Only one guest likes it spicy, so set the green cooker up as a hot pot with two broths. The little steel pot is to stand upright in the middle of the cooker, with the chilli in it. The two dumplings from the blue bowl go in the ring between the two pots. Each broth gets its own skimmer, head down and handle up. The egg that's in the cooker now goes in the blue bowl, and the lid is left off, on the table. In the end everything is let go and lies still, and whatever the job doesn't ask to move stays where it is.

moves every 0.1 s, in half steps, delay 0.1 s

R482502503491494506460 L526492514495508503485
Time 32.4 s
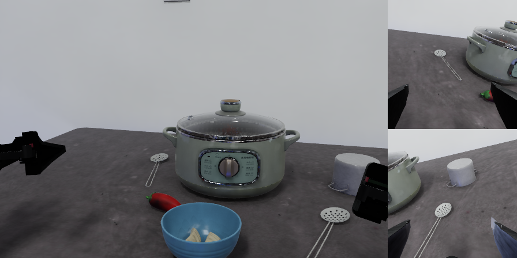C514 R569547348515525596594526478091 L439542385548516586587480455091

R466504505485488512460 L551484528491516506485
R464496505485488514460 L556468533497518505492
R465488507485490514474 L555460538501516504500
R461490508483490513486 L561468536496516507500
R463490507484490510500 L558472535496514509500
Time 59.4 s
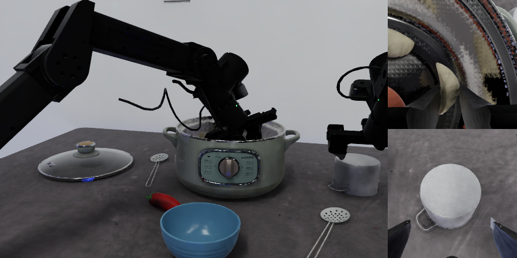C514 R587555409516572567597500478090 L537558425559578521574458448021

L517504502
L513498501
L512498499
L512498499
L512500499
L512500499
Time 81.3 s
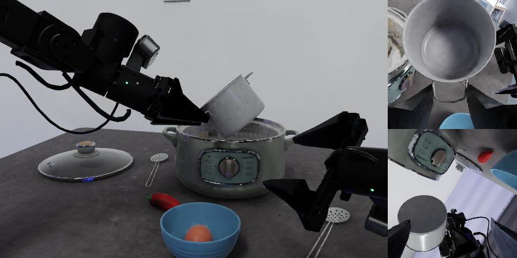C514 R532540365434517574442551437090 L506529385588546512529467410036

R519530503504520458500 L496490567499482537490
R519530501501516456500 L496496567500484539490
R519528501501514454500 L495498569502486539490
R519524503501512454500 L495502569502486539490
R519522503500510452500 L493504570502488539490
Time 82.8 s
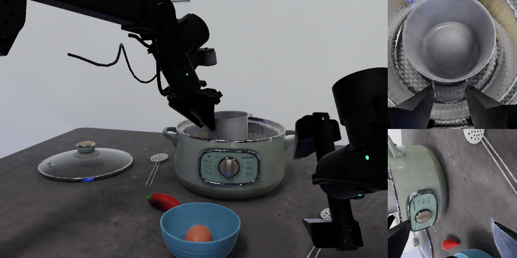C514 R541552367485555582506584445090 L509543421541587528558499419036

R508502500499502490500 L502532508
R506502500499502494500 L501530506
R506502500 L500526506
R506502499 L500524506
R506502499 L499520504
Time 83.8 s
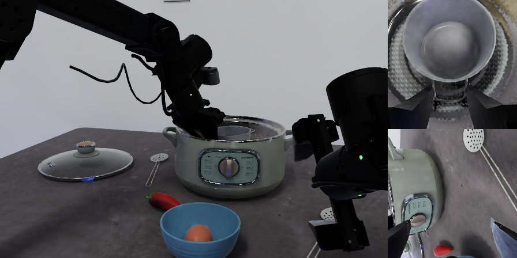C514 R542552366489556582512582445090 L510551423541586529558499419036

L497504505
L497504505
L497504503
L497504503
L499504502
hold
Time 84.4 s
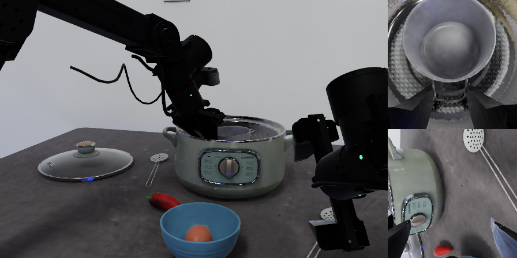C514 R542552366489556582512582445090 L510552424541586529559499419036

hold
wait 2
L498502499498500500514
L498502499498500500512
L498502499498500500509
hold
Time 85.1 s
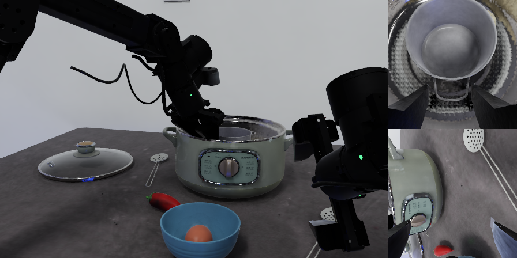C514 R542552366489556582512582445090 L510552424541586529559500419046

hold
hold
R502504501499498490500 L494472493
R506506500499498480500 L489442488498498499500
R508508500497498474500 L484422487497496497500
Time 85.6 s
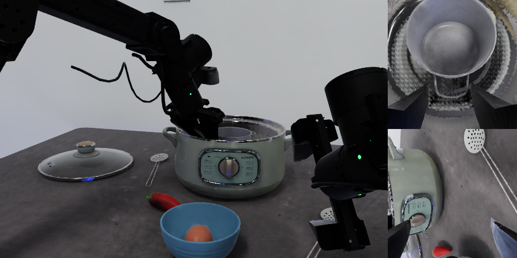C514 R542552366489557582514582445090 L510551423540587529559499419046

R506506500497500480500 L487438491
R508508500495498474500 L481460482490484494500
R511512501495496464500 L476472471481472490500
R515514500495496458500 L475476467476464488500
R515512500495496456500 L476484471478462485500
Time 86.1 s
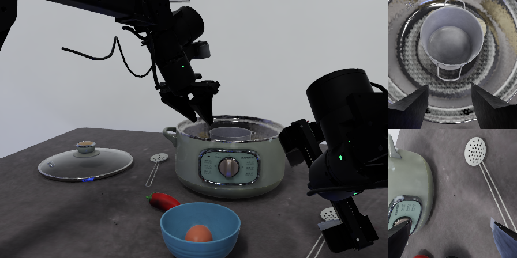C514 R544554367500560580532576443090 L506539420541587528565493425046

R515510500493496456500 L477494473476462488500
R515510500493496456500 L479494476478462487500
R516512498492494454500 L481494474478462485500
R514512498492494454500 L481494476478460485500
R515510500493496456500 L484496477478460485500
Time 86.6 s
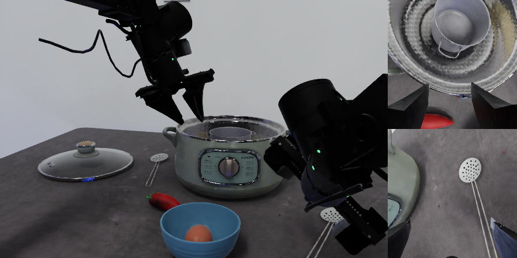C514 R547557367519561577561554442090 L500537413542588524584473453046

R515510500493496456500 L484498479480462487500
R515508502493496456500 L484504479478462487500
R513508503493496456500 L486506479478462487500
R513506501493498456500 L486508479478460487500
R513506501493498456500 L489508480478460487500
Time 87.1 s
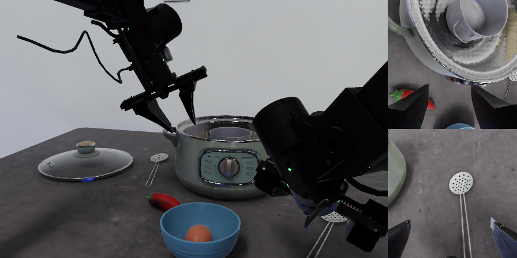C514 R549559367535557575577529442090 L497538408543588521590461481046

R515506500491498457500 L491512480478462487500
R515506500491500457500 L491514480478462487500
R511504501495500474500 L491518480479462489500
R506500500499500490500 L493518481479462489500
L493518481479462489500
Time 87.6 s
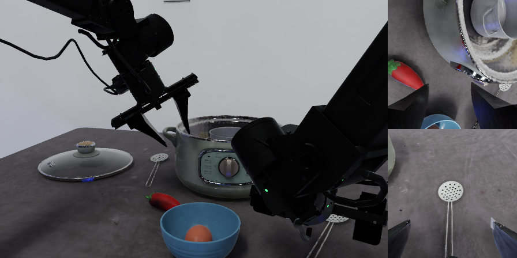C514 R551561368550548572583499444090 L493543402544588517586453520046

R503502497 L493518479479462489500
R503504497 L493518479479462489500
R503504497 L493518479477462489500
R501502498 L497508488486474493500
L495508489488476495500
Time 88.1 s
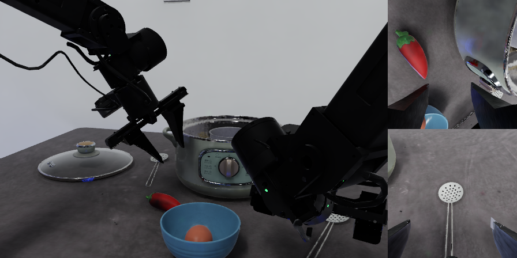C514 R552561368550548572583499444090 L491549397546588514573454551046

L495510489488476495500
L493512487486478495500
L496504493493486496500
L496504493493486498500
L496506491491484498500
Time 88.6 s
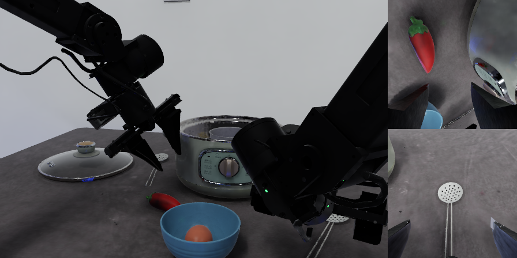C514 R552561368550548572582499443090 L491551395547587513563457564046

L493508489491482496500
L493508489491482496500
L496504493493486498500
L497500497496492499500
L499498496
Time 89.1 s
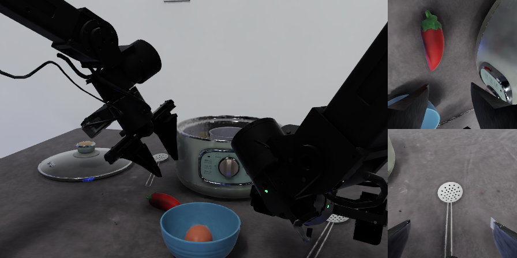C514 R552561367550548572582499443090 L490553393547587512554460574046

L497498497
hold
hold
hold
hold
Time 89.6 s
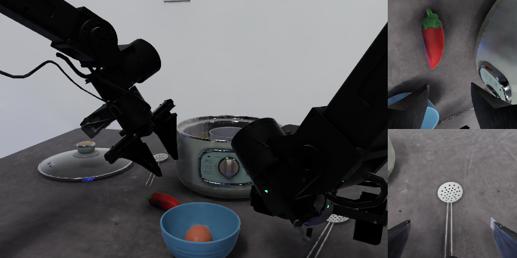C514 R552561367550548572582499443090 L490553393548587512553461575046

hold
hold
L494530510491496498500
L490554519480494495500
L492550518482494494500
L499540513488496493500
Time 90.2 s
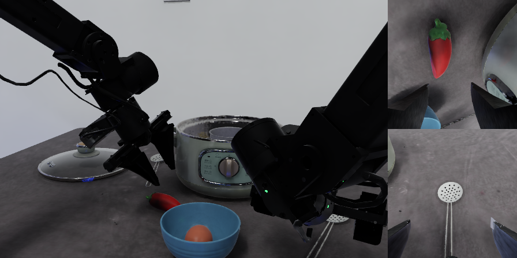C514 R552561367550548572582499443090 L488559395547588508551466579046

L506536507492498492500
L504538507490498494500
L503528505493498496500
L505522505
L505520503
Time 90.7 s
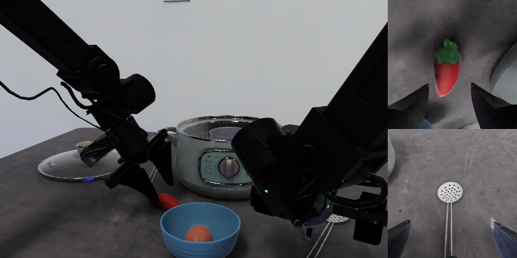C514 R552561367550548572582499443090 L488567396550587503548470583046

L504518501
L504516501
L502516501
L504518501
L504516501
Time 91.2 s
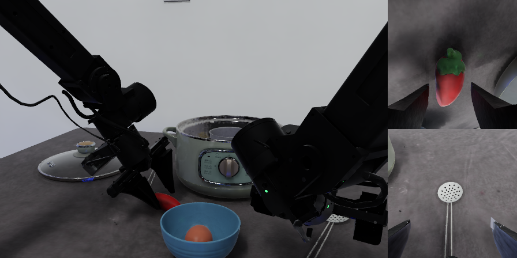C514 R552561367550548572582499443090 L488571397550587503547470583046

L502510501
L502504500
hold
hold
hold
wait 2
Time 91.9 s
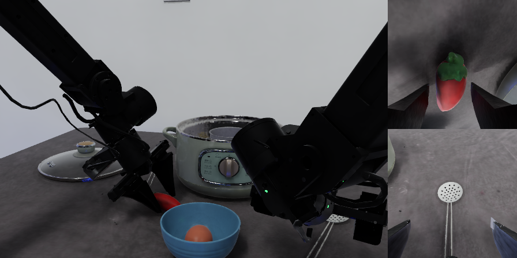C514 R552561367550548572582499443090 L488573397550586503547470583046

hold
hold
hold
R500500500500500500460 L500502500500500500460
R500500500500500500460 L500500500500500500460
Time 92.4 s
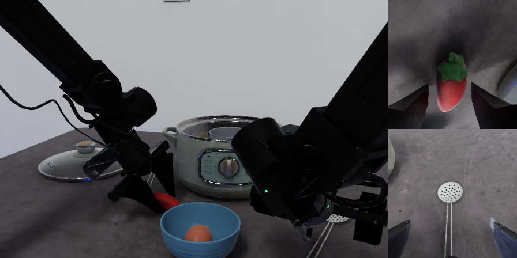C514 R552561367550548572582499443090 L488573397551586503547470583046

R502500500500500500460 L500500500500500500469
R500500500500500500473 L500500500500500500470
R500500500500500500486 L500500500500500500470
L500500500500500500470
hold
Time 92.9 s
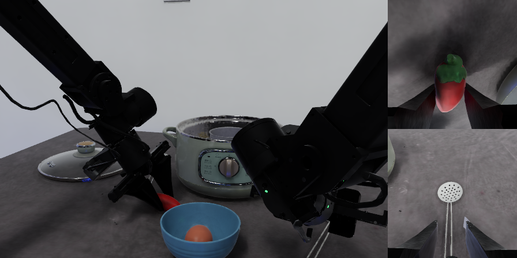C514 R552561367550548572582499443030 L488573397551586503547470583031

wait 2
L500470500502502501490
L500440502
L503420503
L500442500
L500448500510510506490
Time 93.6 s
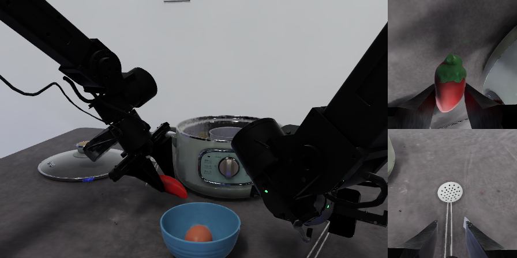C514 R552561367550548572582499443030 L489563397551586503547468582031

L501438506517516508490
L505428513520518507490
L506428517525520510490
L506432517531524515490
L503454512521518511490
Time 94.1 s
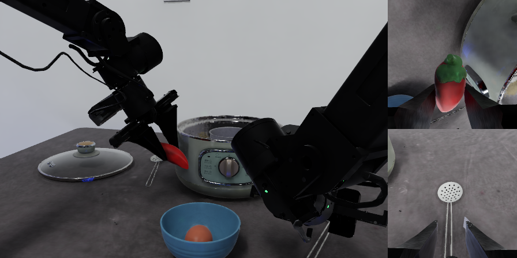C514 R552561367550548572582499443030 L491549400549587508556462573031

L504458517521520511490
L510452524526524514490
L523446533535528516490
L526454537536528518490
L532468543534528518490
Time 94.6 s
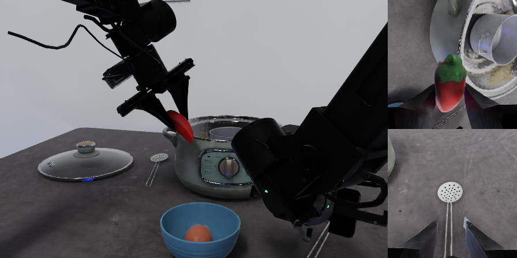C514 R552561367550548572582499443030 L496535407543588520573453550031

L537476548532528521490
L544486553532526521490
L547492554532526521490
L528496538522518515490
L529498540522516515490
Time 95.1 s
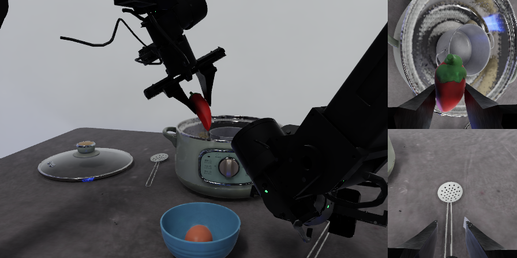C514 R552561367550548572582499443030 L506531418537587532586455523031

L540494550527518518490
L535498539522516515490
L534500537522516515490
L542494549529518515490
L533498541524514512490
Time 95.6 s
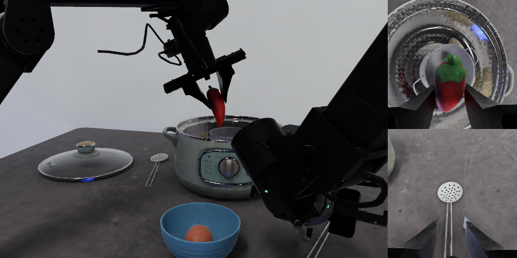C514 R552561367550548572582499443030 L515530428534584543592461505031

R507528513 L532510535524514512490
R513554526500502500500 L538512544532514510490
R506544525 L534508537528510505490
R497526519 L521528517512506507490
R497522513 L510542506502502510490
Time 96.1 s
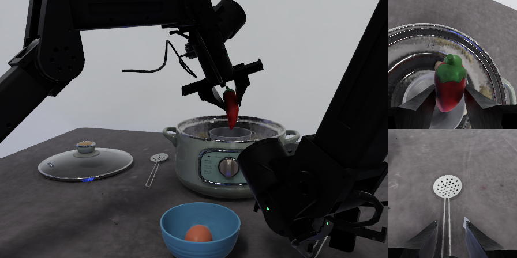C514 R554568370552548571581497442030 L523533436533578553594468489031

R498526507 L506552500497502513490
R495520505 L506542499499502511490
R495516505 L503530495500502506490
R495514503 L501522496
R497514503 L503516497
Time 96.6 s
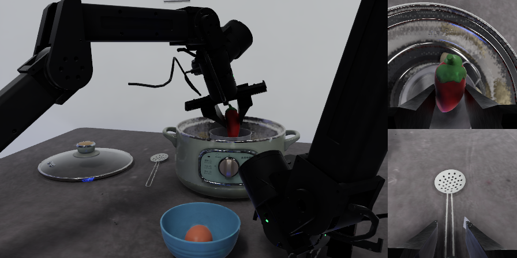C514 R554573372552547571581498442030 L523545435527582550596475489031

R496512501 L506504500
R496510501 L507500502
R496510501 L504502501
R496510501 L504504499
R496510501 L504504499
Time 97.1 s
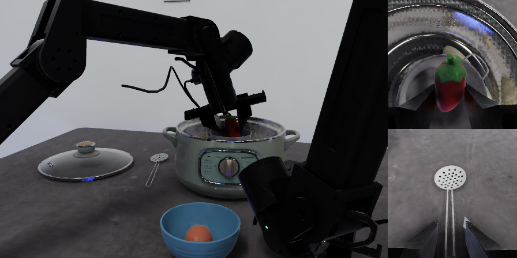C514 R554575372552547571581498442030 L523549434528582550596475488031

R496508501 L504498501
R496508501 L505492503
R498508499 L503492503
R498508499 L503492503
R498508499 L503492503
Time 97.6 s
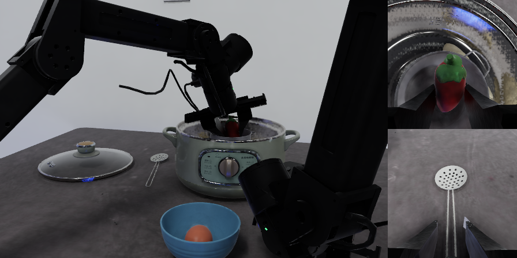C514 R554575372552546572581499442030 L523550434528582550596474488031

R498506499 L503492503
R496506499 L503494503
R496508499 L502494501
R498506499 L500496502
R498506499
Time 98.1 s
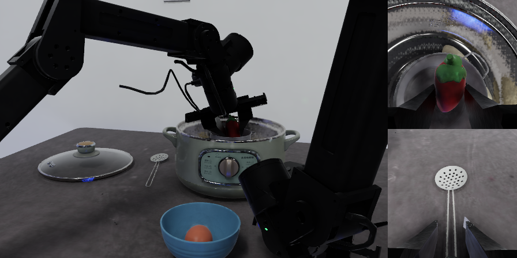C514 R554575372552546572581500442030 L524549434528581551596474488031

R498506499
R498506499
R498504499
R498504499498498500469 L500500500500500502514
R498504499498498500469 L500500500499500502509
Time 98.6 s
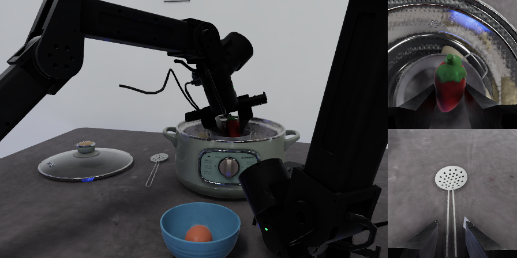C514 R554575372552546572581500442023 L524549434528581552596474488031

R500504498498500500484 L500502500499500502506
R501504496498500500491 L499512496
R501504496498500500491 L499514496
R501504496498500499491 L500506498
R500460498496498499491 L496470493
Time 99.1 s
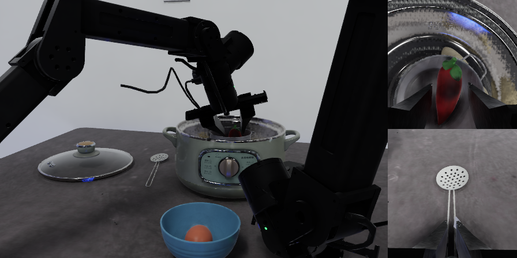C514 R554575373551546572582500442009 L524548434528581552596475488039

R500414498494496500491 L490432486
R494392510489492497491 L473418482504500499500
R490394517482488494491 L454424481506500499500
R491420515476484494491 L436448492512500499500
R493434514476482494491 L428472502516502500500
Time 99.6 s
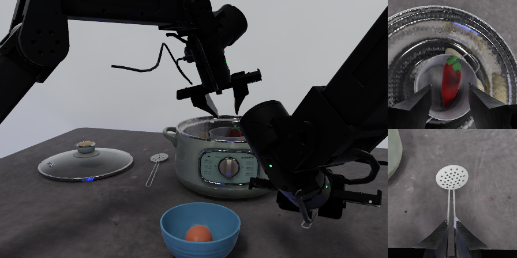C514 R551561373545556570586494450009 L519537430527581552596476487039

R495452514484488496491 L449484509514500498500
R494448516489488497491 L451484509514500497500
R493440520485486498491 L439486503516502498500
R493440522491490498491 L448484505514502498500
R493442520491488498491 L449480509516500498500
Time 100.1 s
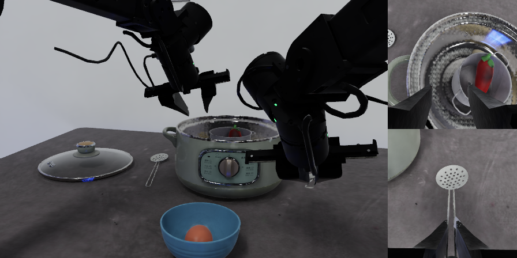C514 R548550375535571561593483467009 L502535429526576559597479484039

R493440520485484500491 L439486503516500498500
R495444522492488500491 L446486506514498498500
R493446520490488501491 L448482507516498500500
R489442523486484502491 L439486503519500501500
R492444525492488502491 L446488506515498500500
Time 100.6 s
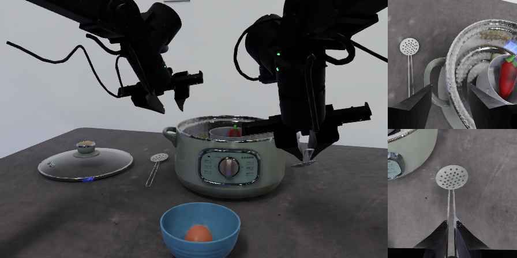C514 R545542377526582551597481482009 L488534429525571566597483483039

R489448523492486502491 L449494509519498501500
R486446526486482502491 L444508506521500503500
R490448527492486502491 L452506506517500502500
R488452526493486504491 L466516511521502501500
R483450529489482505491 L471534509523504502500
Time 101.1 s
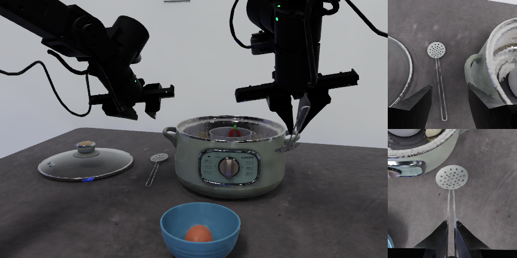C514 R542534380516590541599484496009 L475538429521565573598488482039

R487454528495486503491 L477530508519502503500
R486460526493486504491 L488526511519504501500
R485460531493486506491 L497530513519504501500
R486460533493486506491 L496538509517504502500
R493470522500490502491 L500514508512504499500
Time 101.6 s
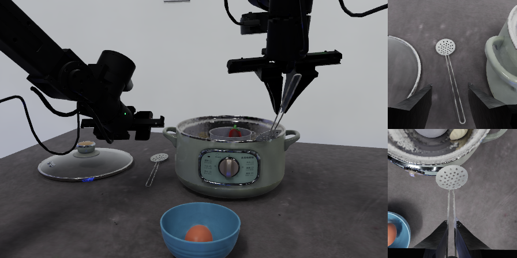C514 R536526384503596528599493512009 L470551430520556580597496478039

R495476520502492501491 L502504510512502497500
R494474524502492501491 L504508507510502498500
R494476526502494501491 L503518503508502500500
R497480521502494501491 L503510505508502500500
R499480521504496501491 L503504505508502498500
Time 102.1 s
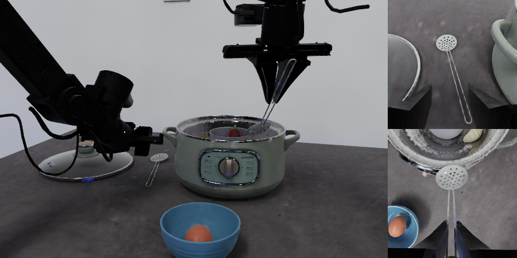C514 R533523386497598522598498519009 L470557430521553583597499476039

R499480521506496500491 L503504505508502498500
R497482521506496499491 L503506503506502499500
R497482521506496499491 L503504503506502499500
R499484521506498499491 L501502504506502499500
R503486518508498498491 L501498504505502497500
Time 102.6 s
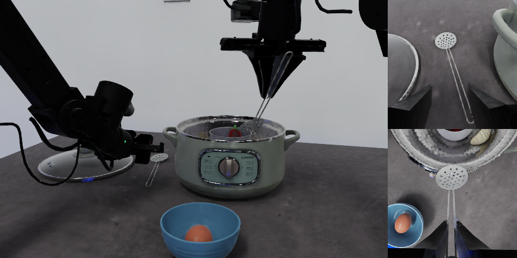C514 R531521388494598518597501523009 L470560431521551584597501475039

R506488515510500498491 L501494504
R506488517512500497491 L503490503
R506488517512502497491 L504492501
R505484519514502497491 L504492501
R504488516510502498491 L502494501
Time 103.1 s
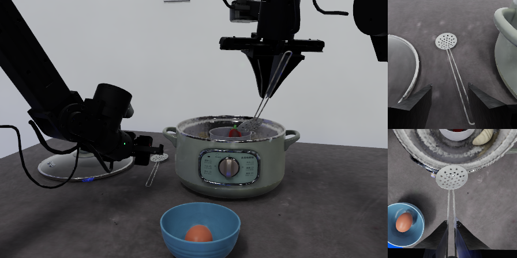C514 R531521389494598518597502524009 L470560431521549584597501475039

R504492509506500499491 L502494501
R503496503 L500496500
hold
hold
hold
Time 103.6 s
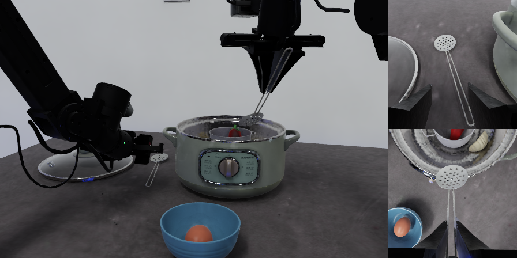C514 R532519390494598521597501524009 L470560431522548585597500474039

hold
R497522513496500499491 L514520513500504500500
R494542524493500498491 L527542524500508500500
R491556531491500498491 L532554527500512500500
R491556531493500498491 L531548525500512500500
R495532520 L519526518502508500500
